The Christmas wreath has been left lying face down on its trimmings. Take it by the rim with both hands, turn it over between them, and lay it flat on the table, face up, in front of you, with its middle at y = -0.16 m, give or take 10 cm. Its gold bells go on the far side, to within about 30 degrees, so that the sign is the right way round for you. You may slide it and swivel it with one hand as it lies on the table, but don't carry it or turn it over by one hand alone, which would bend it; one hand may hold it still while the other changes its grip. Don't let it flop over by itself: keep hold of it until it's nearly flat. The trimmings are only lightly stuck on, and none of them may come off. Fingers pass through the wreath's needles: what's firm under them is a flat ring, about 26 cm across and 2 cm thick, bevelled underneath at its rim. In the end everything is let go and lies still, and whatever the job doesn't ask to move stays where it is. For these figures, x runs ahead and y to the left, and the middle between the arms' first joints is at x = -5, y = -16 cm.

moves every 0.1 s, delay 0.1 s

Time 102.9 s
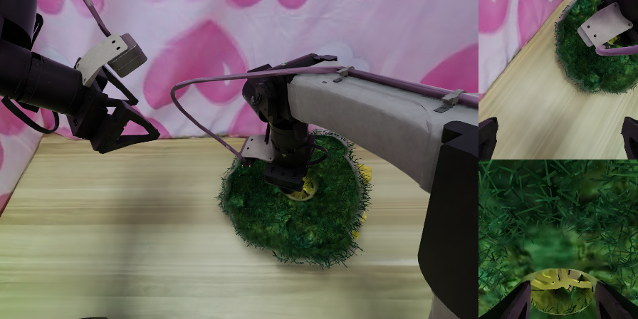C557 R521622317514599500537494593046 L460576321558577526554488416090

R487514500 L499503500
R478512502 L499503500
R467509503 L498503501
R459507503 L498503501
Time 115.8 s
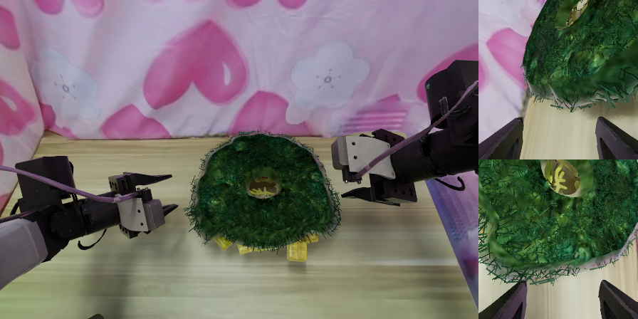C557 R540605308445580523503474597052 L463615309577540549513565425052

R507510508528496516500 L506502501520508501500
R506512511530496513500 L506502502520508501500
R504512513532496510500 L505501503520508501500
R504512514533495508500 L506502503520508501500
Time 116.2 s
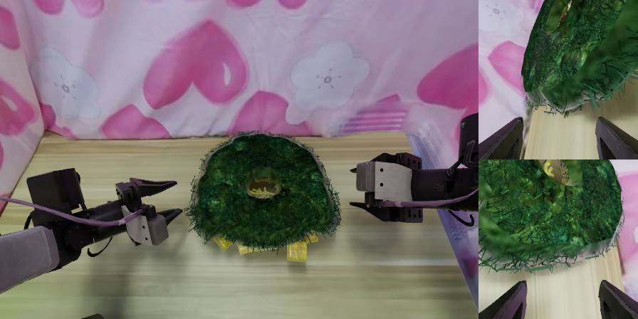C557 R545611307436566540509455589052 L464619308581533549508575434052

R501511514533494505500 L507501502520509501500
R499511513534494503500 L508500502520509501500
R495512508533493502500 L510498503520509501500
R494512505532493501500 L510498503520508501500
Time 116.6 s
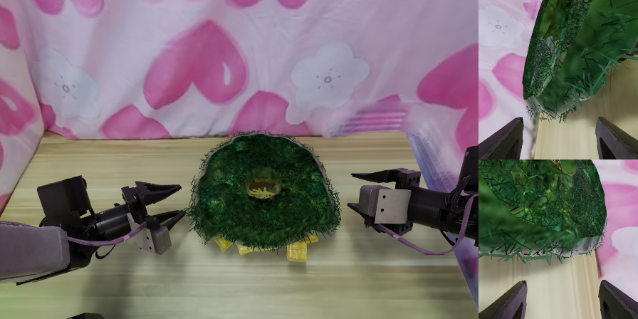C557 R547617309433551554508433574052 L466622308584527547505583445052

R491506502532492499500 L512497503520509501500
R490501500531492498500 L512496504519508501500
R490496499526492498500 L510494505517507501500
R490493498522493499500 L509493504514505500500
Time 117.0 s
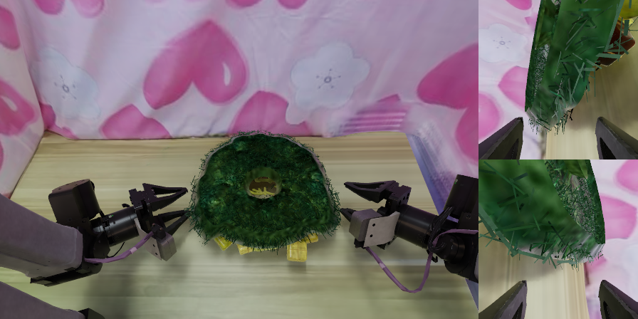C557 R545623308432539562503417556052 L468624308587521545501590457052

R490492497518494499500 L507492504511504500500
R489495493515494500500 L507493503508504499500
R489497491512494500500 L507494503507504500500
R488498490511494501500 L507496502506504499500
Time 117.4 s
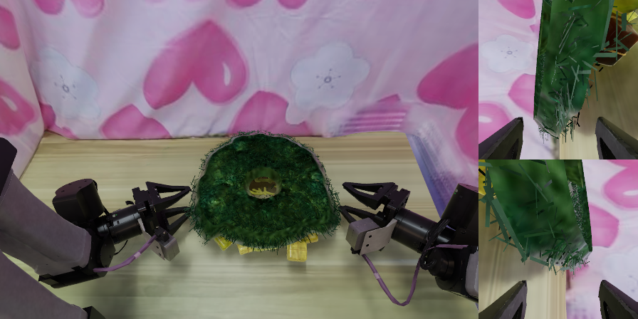C557 R544622308431531565499409542052 L470624309588516544499594467052

R488498490510495501500 L507497502505504499500
R489498491507495501500 L506497502504503499500
R491497493505496502500 L504496502503502500500
R492497495503496502500 L503495502
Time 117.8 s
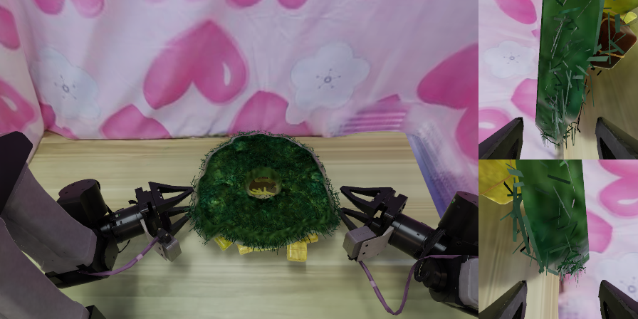C557 R543622307430527566496406534052 L471624309589514542498596471052

R492499493501496503500 L503496501
R492501492500496504500 L503497501
R492501492499496504500 L503497501
R493501493499497503500 L501497502
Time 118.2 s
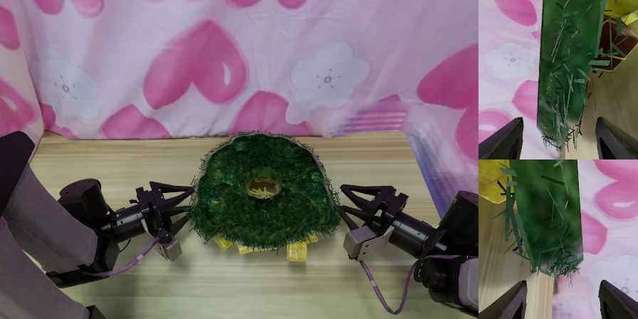C557 R542621307429525566496405531052 L472624309590514542498596471052

R495500496 L500497502
R498500498 L500498502
hold
hold
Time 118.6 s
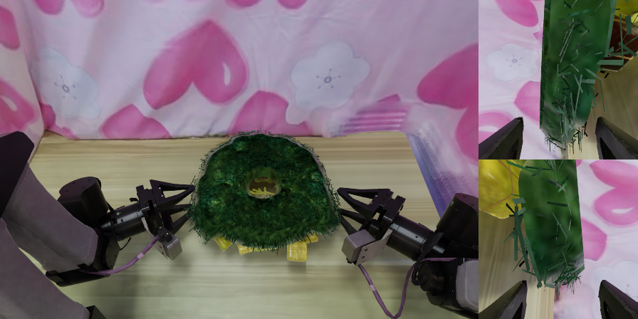C557 R541621306427524564497405532052 L472623309590514541498596472052

hold
R492501505499497500500 L508500503502502501500
R486501508499493500500 L515501506504504502500
R483499512500492500500 L519502508504505502500
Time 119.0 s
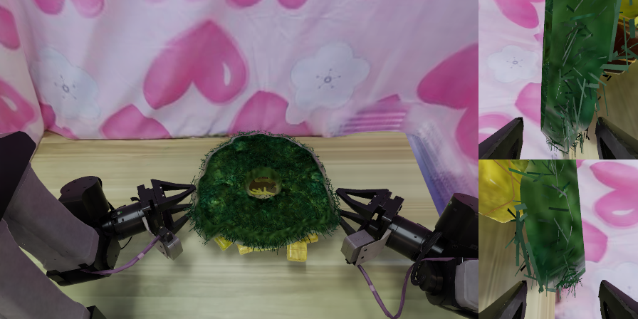C557 R539621306426524562497405532052 L473622309591513539498596474052

R490498512501495499500 L511504508502501502500
R492499509500496500500 L507504507502499502500
R493499508500497500500 L506504507501499502500
R492499508500496500500 L508505506501499502500
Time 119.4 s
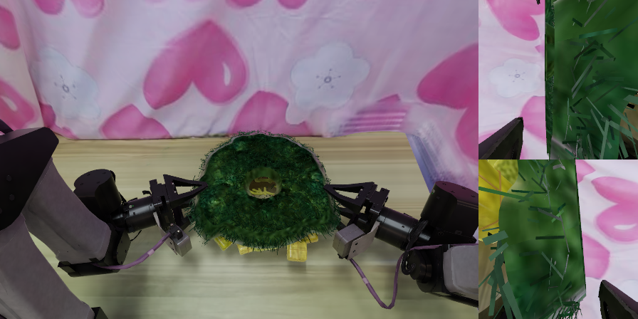C557 R535621308421524557495405532052 L478622310593512535495597478052

R492499508501497499500 L507505506501499502500
R493499508501497499500 L506506506501499502500
R493499507501497499500 L506505507
R494498508501497499500 L506505507501499502500
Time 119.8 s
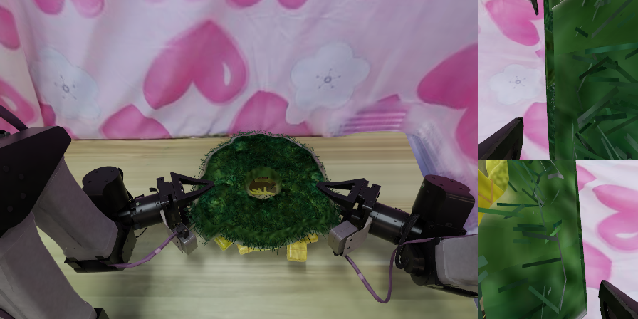C557 R531621309418524553493405532052 L481621311594512532494598481052

R496499507 L504506505
R498500506 L501507504
R500501504 L499507504498497501500
R501500504 L498507503498497501500
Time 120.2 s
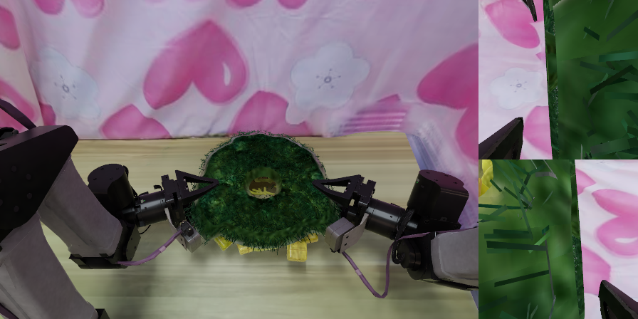C557 R530621310417523551492405531052 L483621312594512531493598483052

R501500504 L498506503498497501500
R501500504 L498506503499497501500
R501500503 L499505503
L499504502
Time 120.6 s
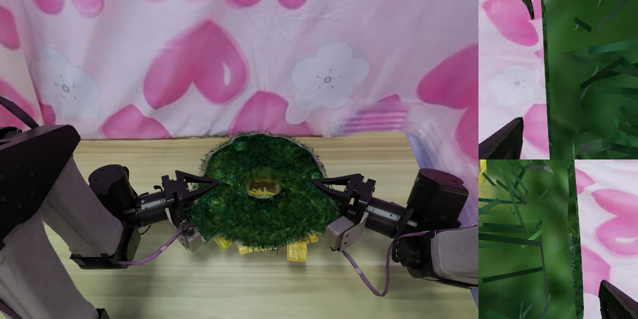C557 R530621311417523551492405531052 L483622312594513533493598482052

hold
hold
hold
hold
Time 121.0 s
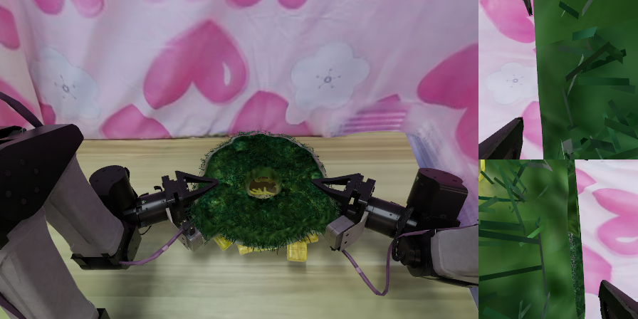C557 R530621311417524551493406532052 L483623313593514534492598482052

hold
R500500501500500500495 L500500499499501500495
R500499501500500500495 L500499499499501500495
R500499500500500500491 L500499499499501500491
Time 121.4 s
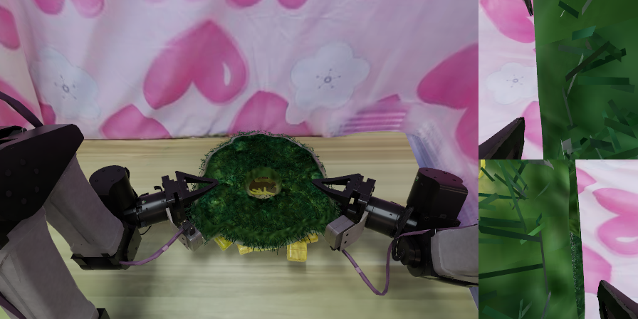C557 R530621311417524551492405531049 L483623313593514534492598482049

R500499500500500500491 L500498499500501500491
R500499499500500500491 L500497500501501500491
R500499500500500500491 L500496500502501500491
R500498500500500500491 L500495500502501500491
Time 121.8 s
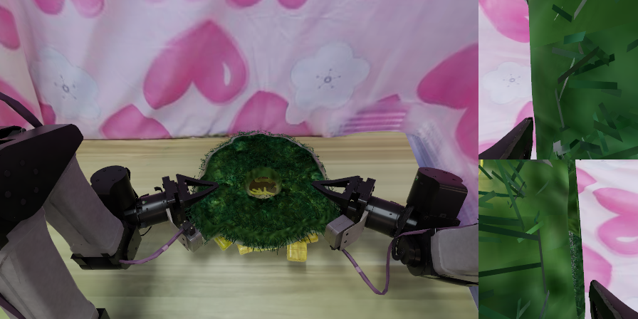C557 R530621311417524551492406532036 L483624313593514534492598479036

R500498500501500500491 L500497500502501500491
R500498500501500500491 L500498499501500500491
R500498500501500500491 L500500500500500500491
R500498500501500500491 L500500500500500500491
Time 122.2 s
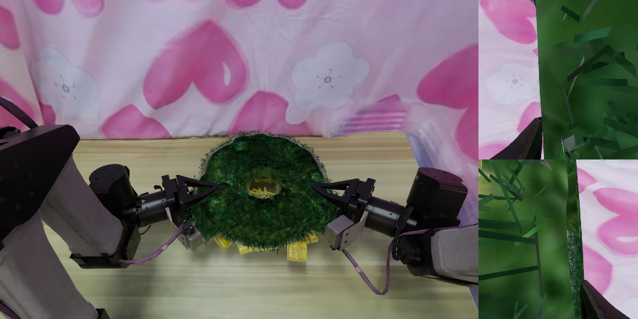C557 R530621311417524551492406532023 L483623313593514533492598481022

R500498500501500500491 L500500500500500500491
R500499500501500500491 L500500500500500500492
R500499500500500500492 L500500500500500500493
R500500499499500501495 L500500499500500500494
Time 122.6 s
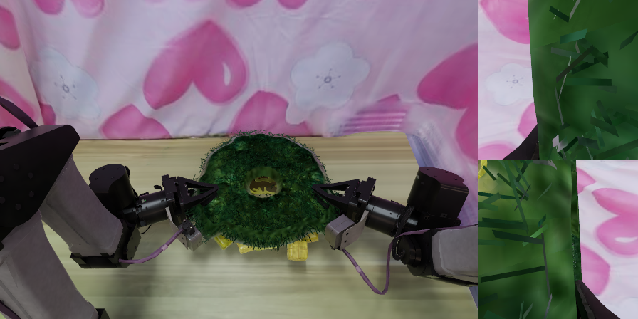C557 R530620311417524551491405530016 L483622313593514533492598481014

R500501499498500501495 L500501499500500500495
R500502499498500501506 L500501499500500500506
R500502499
R500502499
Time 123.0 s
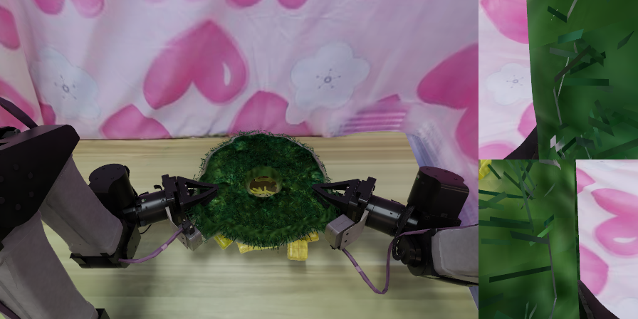C557 R530620311417523551491405530016 L483622313593514533492598481014

R500487499492499504500 L500485499493501496500
R499472498486497508500 L500470498485502492500
R499464498481495510500 L500462497478503489500
R498465496479494512500 L501462496475504488500
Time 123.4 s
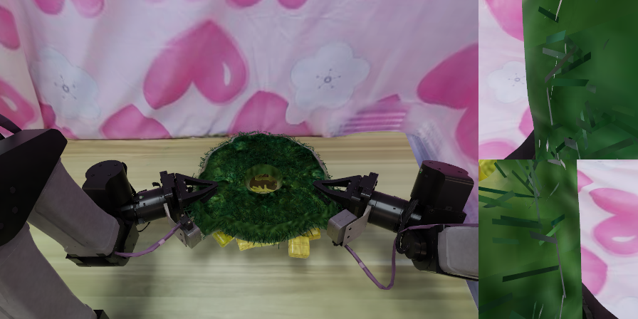C557 R530615312416524549493406534015 L483618313593513533496597475013

R497473493477494512506 L501469495471505488500
R498478490475495513500 L502473494468505488500
R497478490474496513506 L501473495468504488500
R497476491474497514500 L501472497469503489506
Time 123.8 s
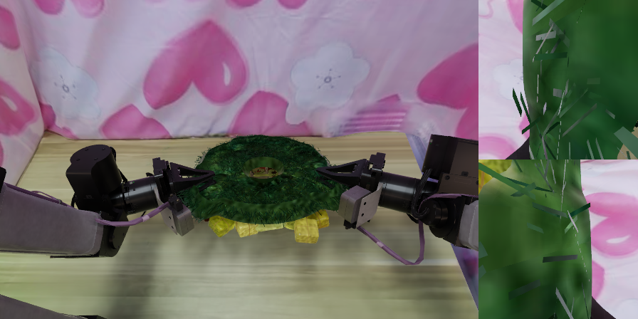C557 R530606313413525542499414551013 L483608313595512530504588453012

R497479490471499514500 L501472498469502489500
R497479490470499515500 L501473499468502490500
R497484490477499512500 L500480499475502492500
R497489490484499510500 L500484499483502494500
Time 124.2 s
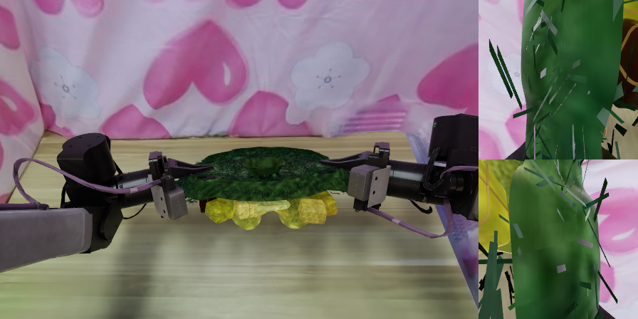C557 R530601313411528536506427569013 L483603312595512527510573432013

R496494490490498509500 L500489499489502495500
R497494492493498508500 L500489500493502496500
R497493494496498507500 L500488502496501496500
R498493495497498507500 L500488502497501496500
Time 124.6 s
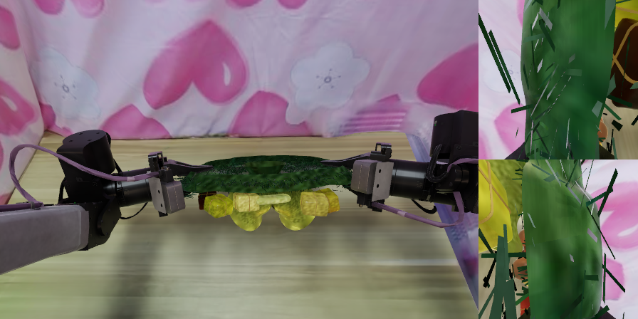C557 R530601312411529535508434575013 L483602311596513526511565425013

R497492496499498507500 L499488503499501497500
R498493497500498506500 L499489503
R498495498501498504500 L499491503
R498497498 L499495503
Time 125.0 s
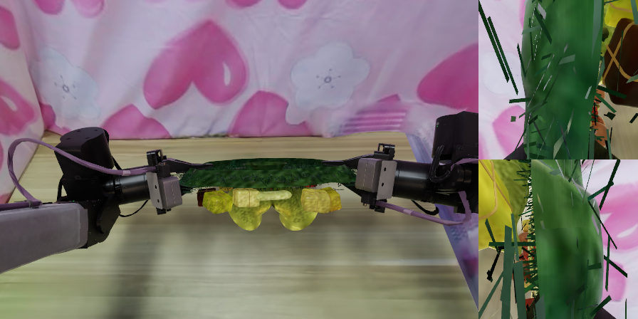C557 R530599311410525534511437577013 L483600311596511524512562423014

R498499498 L499498502
R498501499 L500500502
R499501499 L500500502
R499502499 L500501502
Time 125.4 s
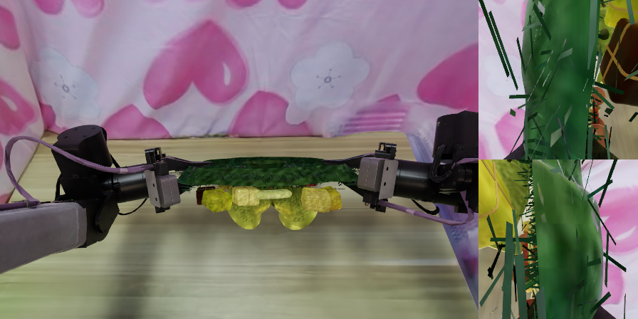C557 R530598311409524534512436576013 L483599311597510523512562423014

R499502499 L500501502
R499502499 L500501502
R499501499 L500501502
R499502499 L500501502
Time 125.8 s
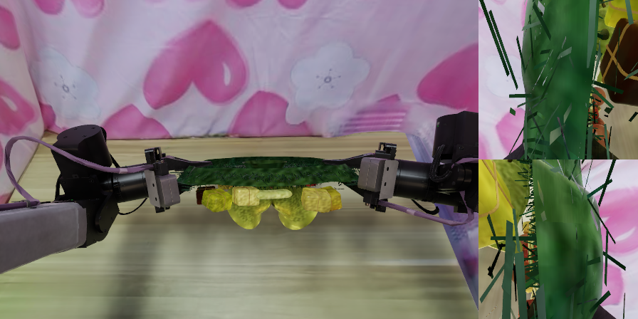C557 R530598311409523534512436576013 L483599311597510523512563423014

R499502499 L500501502
R499502499 L500502502
R499499499492501502500 L500499502492498500507
R499496499484501504500 L499495502484498498500
R498495500477502506500 L499494503477498497500
R498495499473502508500 L499495502472497497500
R498497498470503509500 L499499500468497497500
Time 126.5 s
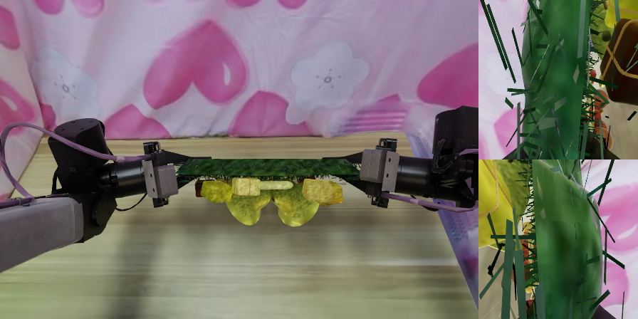C557 R530597312408523532514445582013 L483596313597511523514555418015

R498498497468503509500 L499502499466497497500
R498497497468504509500 L499505498464497497500
R498496498467504510500 L499506497464498497500
R498497498467505510500 L499508496463497497507
